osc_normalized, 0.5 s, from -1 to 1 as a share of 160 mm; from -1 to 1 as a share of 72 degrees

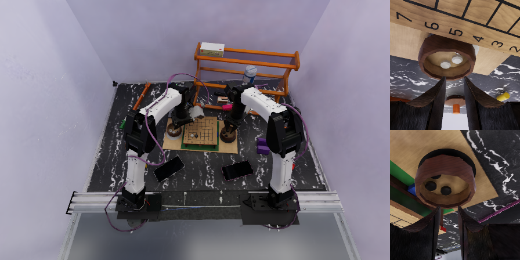R 335 -135 73, -3 1 -100, -62 -78 1, 22. L 363 143 78, -1 4 -100, -96 -27 0, 22. Camera -117 18 845, 51 3 -86, 0 -100 -4

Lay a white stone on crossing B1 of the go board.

[-0.016, -0.022, -0.053, -0.010, 0.003, -0.001, 0.54, -0.033, 0.026, -0.044, 0.006, 0.012, 0.000, 0.55]
